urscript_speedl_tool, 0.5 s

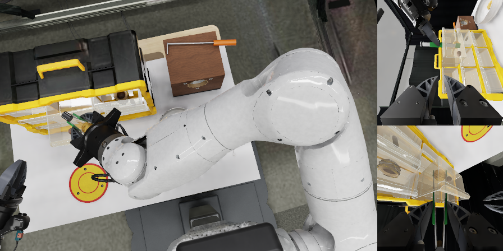R -261 703 147, -67 58 46, -56 0 -83, 29. L -402 724 49, 36 0 93, 0 100 0, 21. Camera 1025, 0 98 20, 100 0 0

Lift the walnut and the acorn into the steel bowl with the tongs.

speedl(in_tool([-0.097, -0.001, -0.067, 0.00, -0.01, 0.00]), a=5) # right
rq_move(255) # right
speedl(in_tool([0.000, 0.000, 0.000, 0.00, 0.00, 0.00]), a=5) # left
rq_move(190) # left
